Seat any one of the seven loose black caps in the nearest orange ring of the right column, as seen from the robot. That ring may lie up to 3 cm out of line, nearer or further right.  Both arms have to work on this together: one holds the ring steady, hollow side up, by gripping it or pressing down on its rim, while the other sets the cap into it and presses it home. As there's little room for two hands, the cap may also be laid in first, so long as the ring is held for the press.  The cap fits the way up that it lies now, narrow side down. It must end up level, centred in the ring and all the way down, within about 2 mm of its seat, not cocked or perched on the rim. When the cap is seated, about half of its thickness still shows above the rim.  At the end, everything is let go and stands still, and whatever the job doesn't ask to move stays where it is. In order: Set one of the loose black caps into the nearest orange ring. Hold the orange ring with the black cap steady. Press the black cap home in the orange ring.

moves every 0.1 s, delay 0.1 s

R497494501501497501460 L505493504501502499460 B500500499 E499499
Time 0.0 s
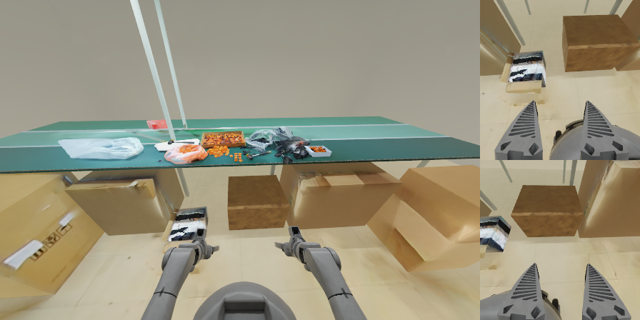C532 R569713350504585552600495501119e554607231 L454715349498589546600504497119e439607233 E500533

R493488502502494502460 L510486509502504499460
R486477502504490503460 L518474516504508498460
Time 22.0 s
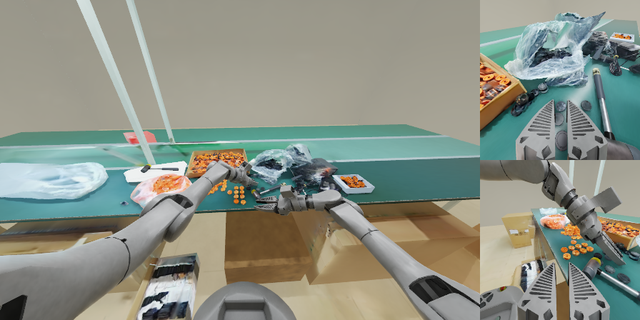C533 R522650368415542532534498594032e594600256 L530656421553569550565504424030e446573306 E500533

L500500500500500500488
L500499500500500500494
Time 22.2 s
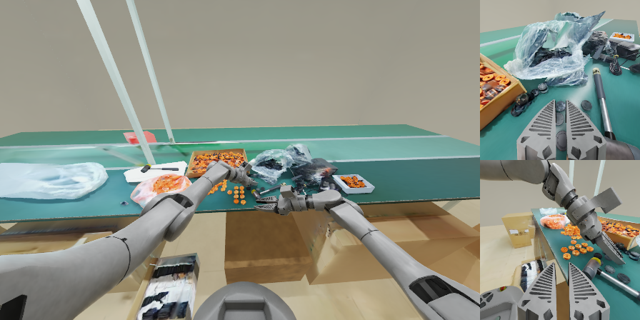C533 R522650368415542532534498594032e594600256 L530656421553569550565504424024e446573307 E500533

L500500499500500500495
L499502498499500500495
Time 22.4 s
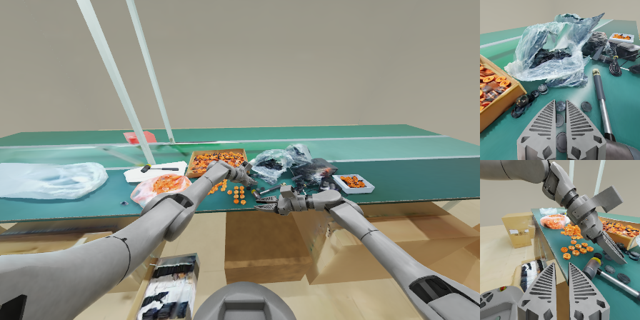C533 R522650368415542532534498594032e594600256 L530656422554568550565505424023e446573307 E500533

L499502499499500500495
L499501499499500500505
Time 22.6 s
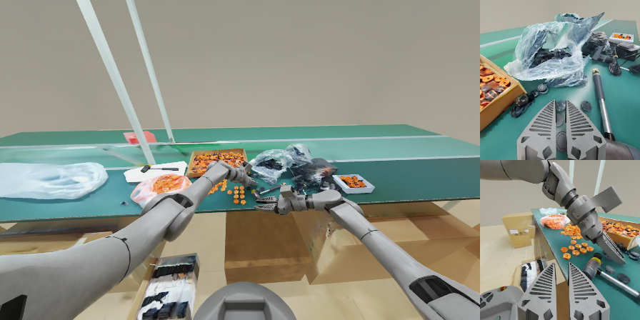C533 R522650368415542532534498594032e594600256 L530656421553569549565504424023e446573307 E500533

L501498500
hold
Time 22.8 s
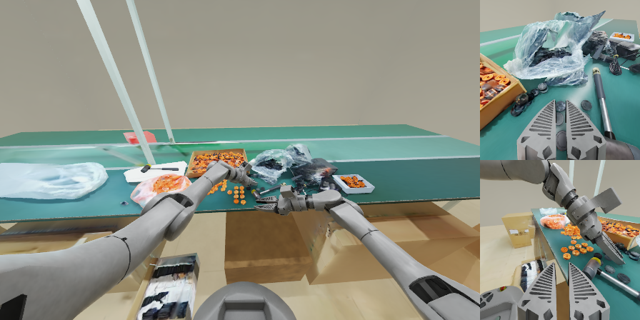C533 R522650368415542532534498594032e594600256 L529657421553569549565504424023e446572307 E500533

hold
hold
hold
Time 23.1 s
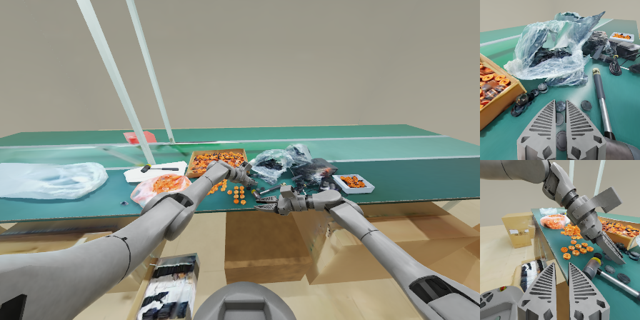C533 R522650368415542532534498594032e594600256 L530656421553569549565504424023e446572307 E500533

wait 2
R499500501 L498492498500501500500
R498501502 L497484496500502500500
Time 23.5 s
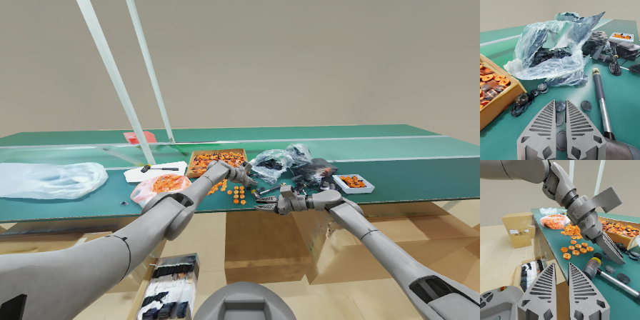C533 R522650368415542532534499594032e594600256 L530656421554569549565504424023e446572307 E500533

R497502505500498500500 L491477489501505500500
R495503507501498501500 L486474482501507500500
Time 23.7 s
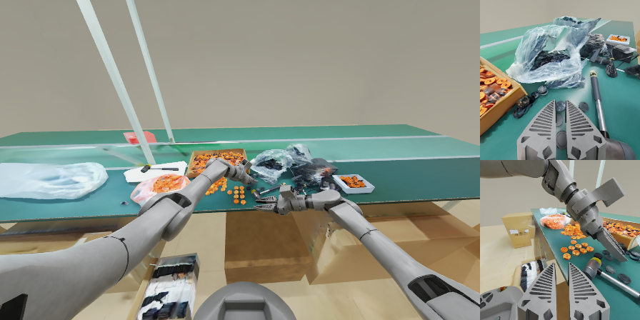C533 R521651368415542531534499594032e594600257 L530651420555568548563504422023e443573306 E500533

R495502509501498501500 L477485474500512501500
R495503508e501495514 L472496467500516501500
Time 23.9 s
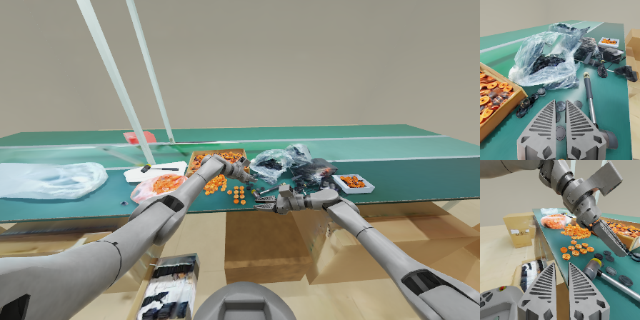C533 R520652370414542530532499595032e593600260 L527646415559568544557503418023e438574304 E500533

R495502509501498501500e502494515 L467501466501517501500
R499500512 L468502465501517500500
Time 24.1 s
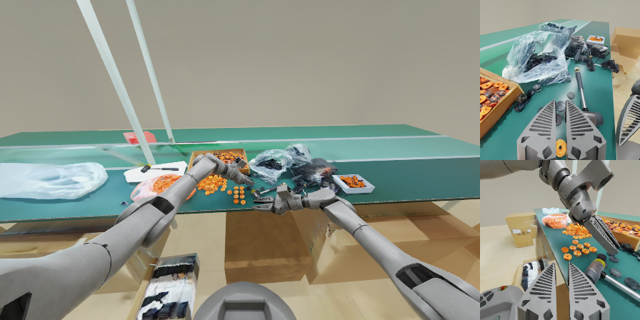C533 R519653370414542528530499595032e592599262 L522646408563568536547503412023e431574303 E500533

R497500512501499501500 L469502464501517500500
R494500508501498501500 L469502464501517501500
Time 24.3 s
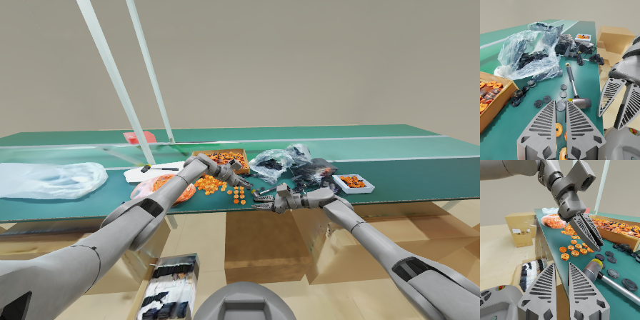C533 R519654373413541528530498595032e592599265 L516646401567568528536503407023e425573301 E500533

R494501509501497501500 L470505465501517501500
R495502508 L470509466501516500500
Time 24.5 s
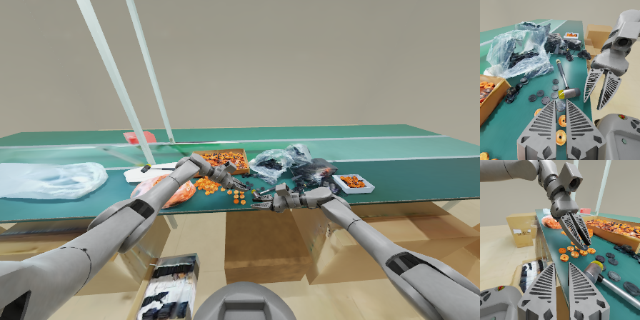C533 R517654374412541526528498596032e590598268 L511646393570568520524503403023e420572300 E500533

R495501509501498501500e498494515 L474511472501513500500e486486501
R496502506e500493513 L479512476501511501500e490484504
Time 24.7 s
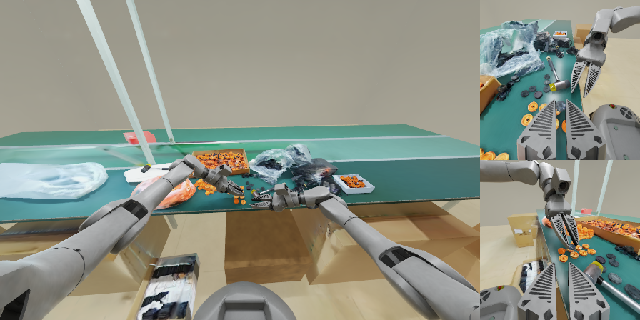C533 R516656375412540525526498597032e588597271 L506648386572568512513503401023e417570299 E500533

R502497510 L481506489501507501500
R501496507 L488502495501505500500
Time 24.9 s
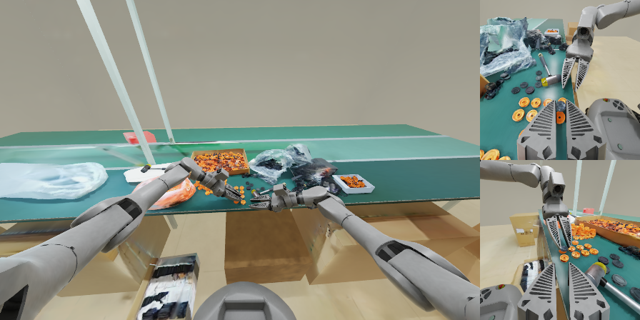C533 R515656375412540524525498597032e588596273 L502651381573568507507503400023e416568300 E500533

R500497504 L496500498
R500498503
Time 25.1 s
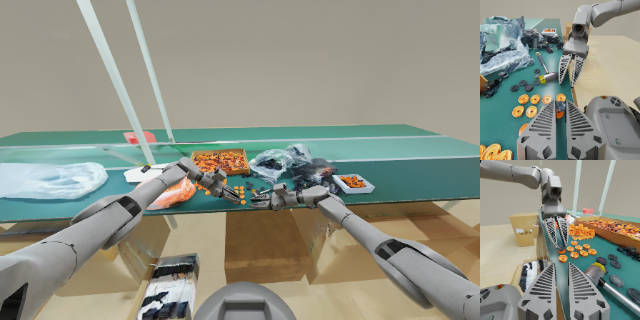C533 R515656376412540524525497597032e588596274 L500651380573568505504503400023e416567300 E500533

R500498502
R500498502
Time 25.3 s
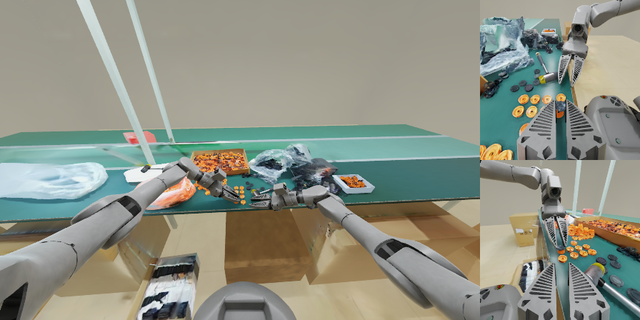C533 R515656376412540524525497597032e588596274 L500651380573568505504504400023e416566301 E500533

R500499502
R500499501
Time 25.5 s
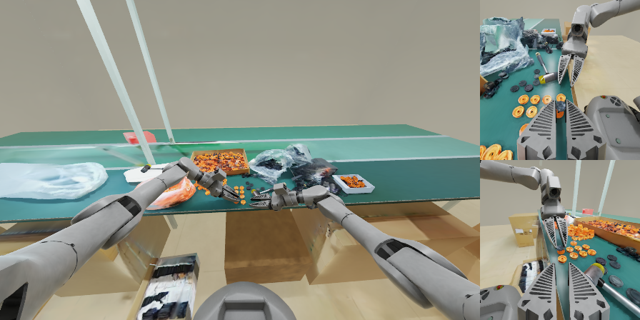C533 R515656377411540524525497597032e588596274 L500651380573568505503504400023e416566301 E500533

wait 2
L503501499
L506501499
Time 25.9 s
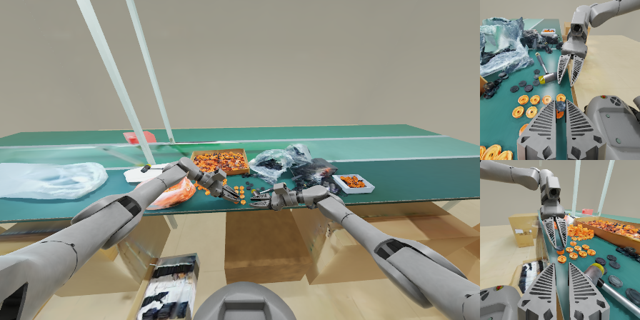C533 R515656377411540524526497597032e588596274 L501651380573568505503504400023e416566301 E500533

L510502500
L511503500
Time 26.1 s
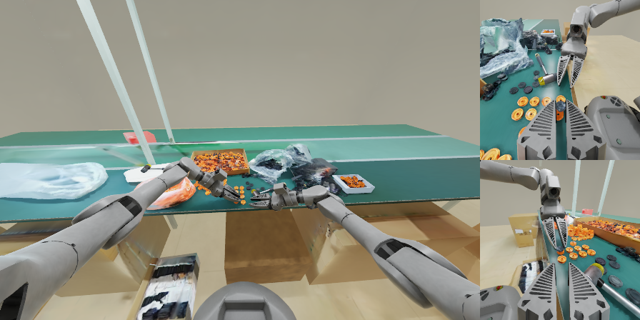C533 R515656377411540525526497597032e588596274 L502651380573568505503504400023e416567301 E500533

L511504500e500493504
L510503500500499501500e499492504
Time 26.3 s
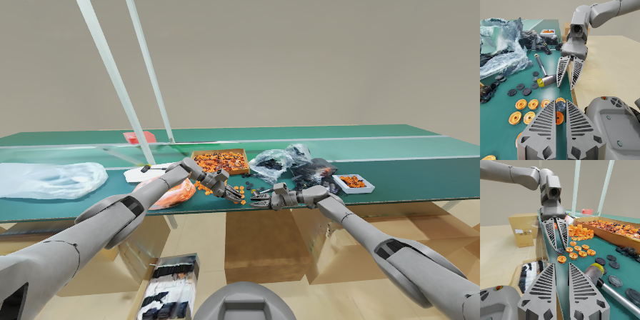C533 R515656377411540525526497597032e588596274 L505652379573568504503504400023e417567301 E500533

L505499505
L505500503
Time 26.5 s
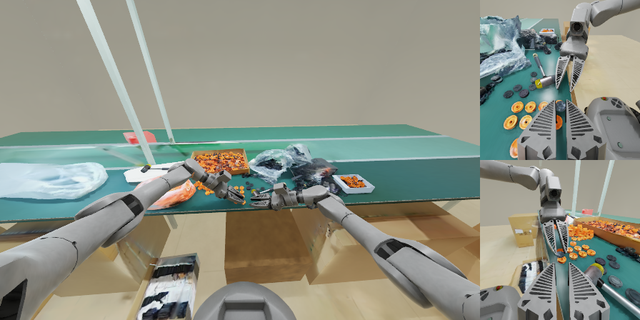C533 R515656377411540525526497597032e588596274 L507653380573568505503504400023e417565302 E500533

L504503501
L502504501
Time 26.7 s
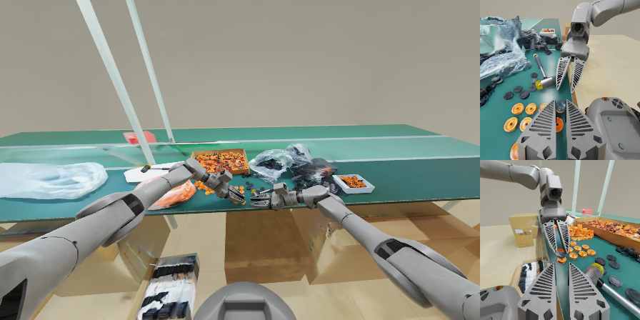C533 R515656377411540525526497597032e588596274 L508653380573568505503504400023e418565303 E500533

L501504501e499493503
L501504501e499492504
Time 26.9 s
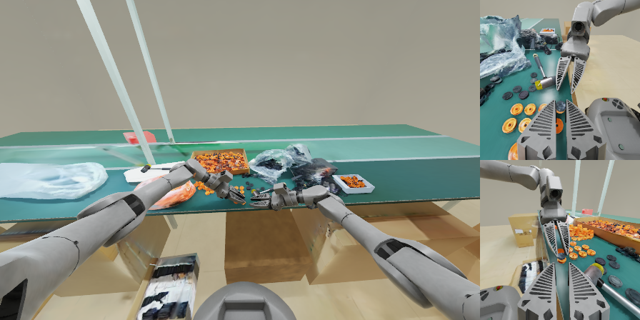C533 R515656377411540525526497597032e588596274 L509654379573568505503504400023e418565303 E500533

L497499505
L497500504
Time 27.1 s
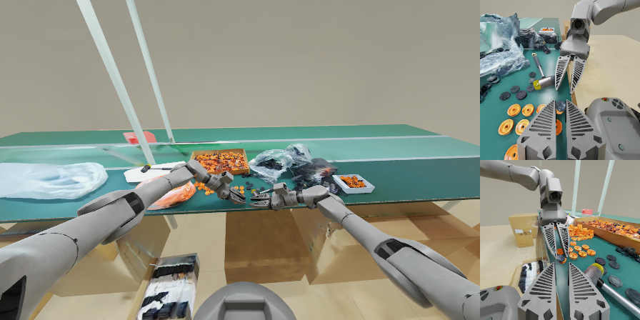C533 R515656377412540525526497597032e588596274 L509654379573569505503504400023e418564304 E500533

L498500502
hold
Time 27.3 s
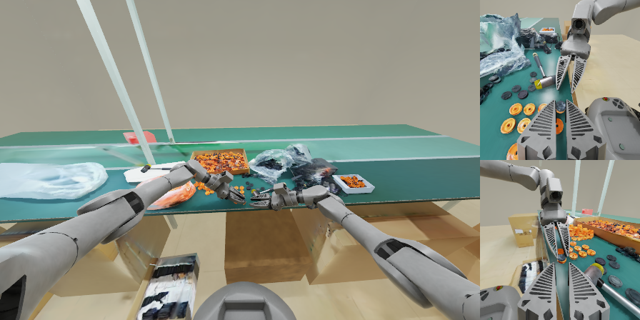C533 R515656377412540525526497597032e588596274 L509654380573569505503504400023e418563304 E500533

hold
hold
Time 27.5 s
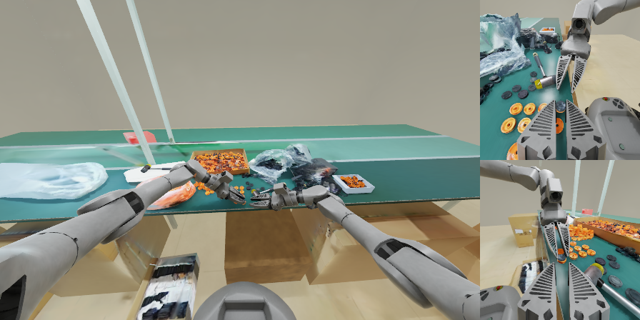C533 R515656377411540525526497597032e588596274 L509654380573569505503504400023e419563304 E500533

L500500501
L501500501
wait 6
L500500500500500500514
L500500500500500500507
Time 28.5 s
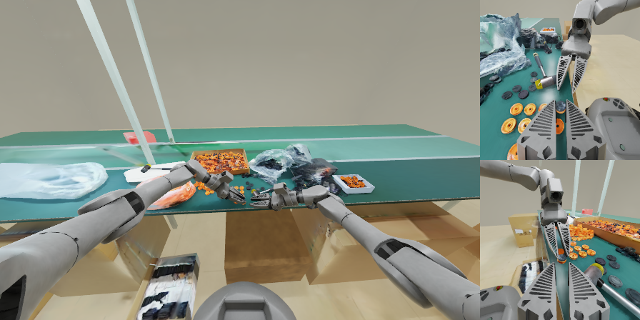C533 R515656377411540525526497597032e588596274 L509654380573569505504504400025e419563304 E500533

hold
hold
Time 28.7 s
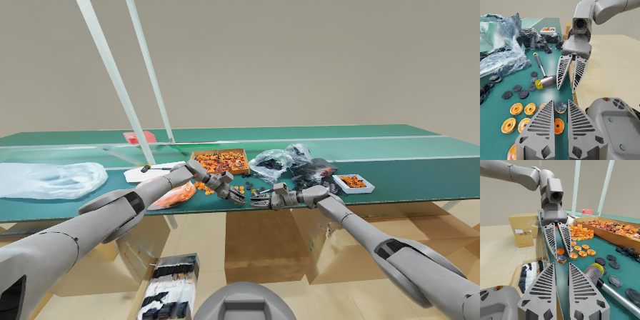C533 R515656377411540525526497597032e588596274 L509654380573569505504504400032e419563304 E500533

hold
hold
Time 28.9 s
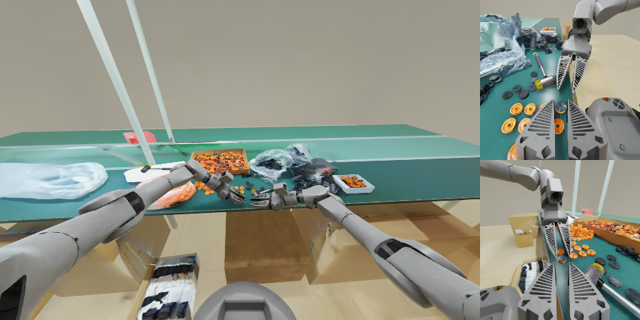C533 R515656377411540525526497597032e588596274 L509654380573569505504504400030e419563304 E500533

hold
L500498499
L500496499
R497501501 L499495499
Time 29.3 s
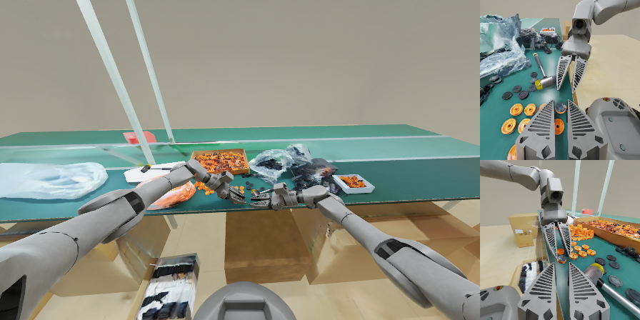C533 R515656377411540525526497597032e588596274 L509654380573569505503504400030e419563304 E500533

R494502501 L498494500
R491503503 L498494500
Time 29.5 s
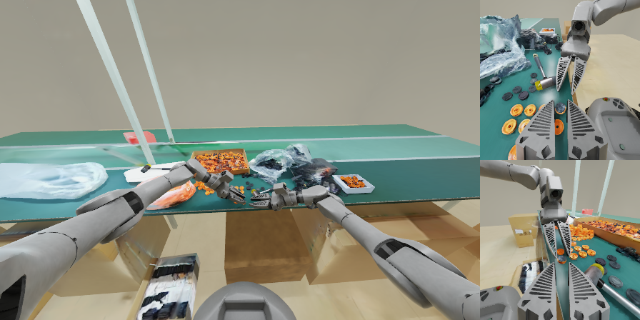C533 R515656377411539524526498597032e588596274 L509653380573569505503504400030e418563304 E500533

R490504505e497497507 L498494499
R489504505e497496508 L498494499e494491501
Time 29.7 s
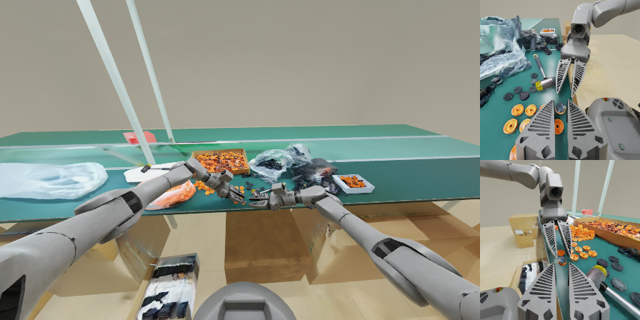C533 R513656377411539524526498597032e587596274 L509653380573569505503504400030e417563304 E500533

R492501507 L498496499e494490502
R494501506 L496496504
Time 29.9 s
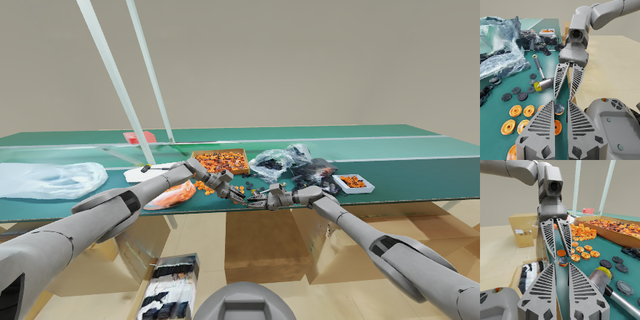C533 R511657378411540524525498597032e587596276 L509652379573568505503503400030e417562304 E500533

R494501504 L498496503
R496500503
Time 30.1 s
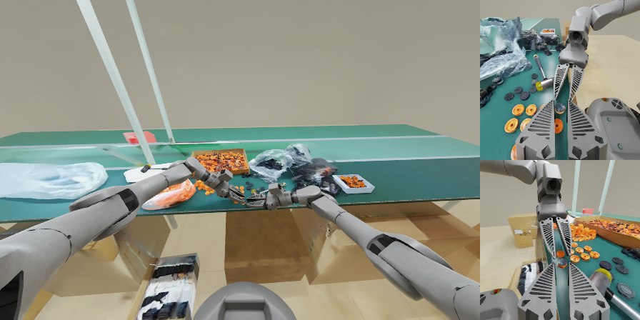C533 R510657379411539524526498597032e586596276 L508651380573569505503504400030e416560304 E500533

R499500502
R500501501
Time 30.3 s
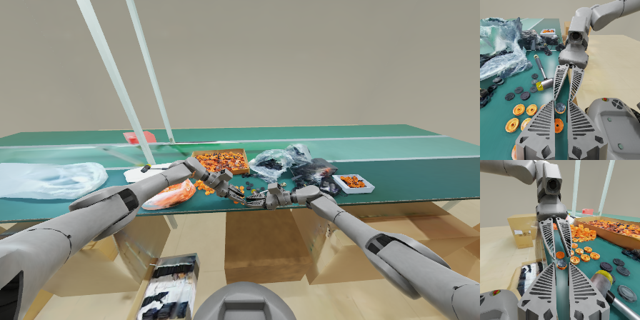C533 R509657379411539524526498597032e585596277 L508651380573569505504504400030e416560304 E500533

hold
hold
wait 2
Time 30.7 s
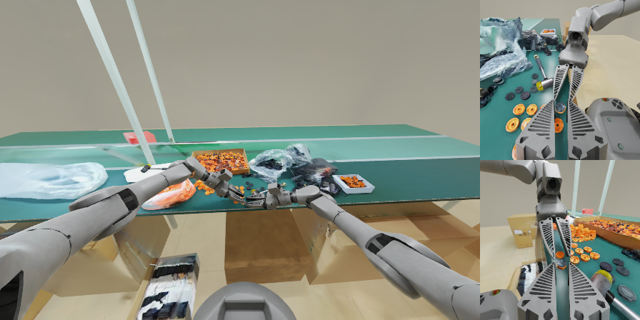C533 R509657379411539524526498597032e585596277 L508651380573569505504504400030e416560304 E500533

hold
hold
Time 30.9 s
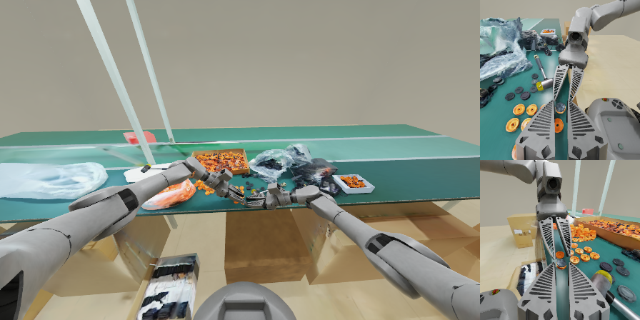C533 R509657379411539524526498597032e585596277 L508651380573569505504504400030e416560304 E500533

R498501501500500501500 L500500500500500500470
R495501501 L500500500500500500470
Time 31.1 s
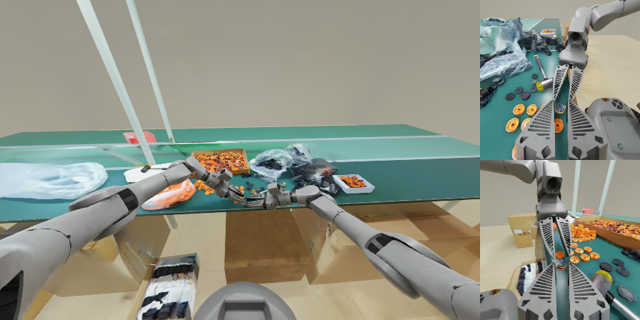C533 R509658379411539525526498597032e585596277 L508651380573569505504504400021e416560304 E500533

R492501501 L500500499500500500489
R492501501
